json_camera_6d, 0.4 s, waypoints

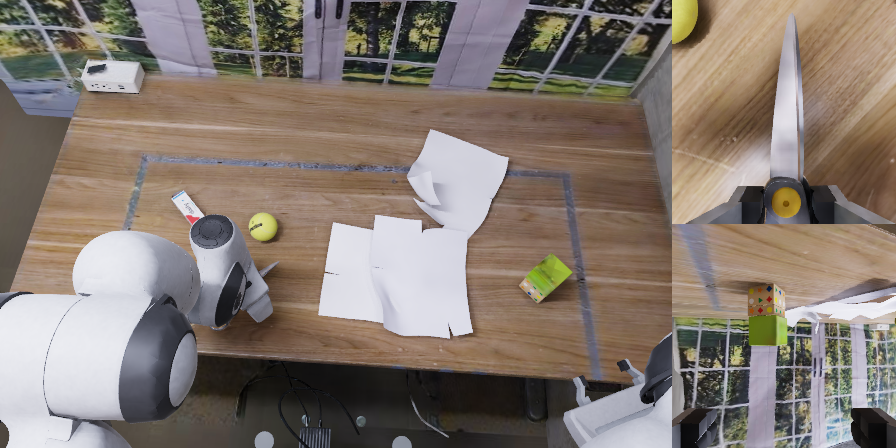R 481 271 968, -32 -85 41, -95 29 -15, 76. L -201 134 1127, 0 44 90, 64 69 -33, 24. Camera 1128, 0 -44 -90
{"right": {"position": [0.481, 0.271, 0.968], "rotation": [-0.004, 0.439, 0.898, -0.947, 0.288, -0.145], "gripper": 0.076}, "left": {"position": [-0.201, 0.134, 1.127], "rotation": [0.767, -0.578, 0.279, 0.642, 0.690, -0.335], "gripper": 0.024}}

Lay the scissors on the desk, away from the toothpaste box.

{"right": {"position": [0.481, 0.271, 0.968], "rotation": [-0.003, 0.440, 0.898, -0.946, 0.289, -0.145], "gripper": 0.078}, "left": {"position": [-0.198, 0.140, 1.162], "rotation": [0.768, -0.576, 0.281, 0.640, 0.691, -0.334], "gripper": 0.017}}
